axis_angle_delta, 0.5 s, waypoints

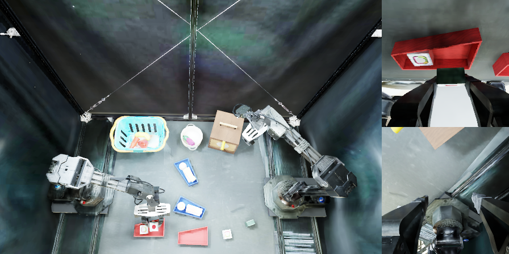R 208 -282 253, -2 -3 -100, 67 -75 1, 62. L -145 154 71, -45 -3 -89, 7 -100 0, 37. Camera -222 7 1252, 43 -1 -90, 1 -100 2

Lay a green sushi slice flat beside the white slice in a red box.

right rotation: -0.61 0.41 -0.67 0.1; gripper: 6.2
left position: 0.0 0.0 -1.5; rotation: -0.54 0.84 0.03 0.4; gripper: 2.9
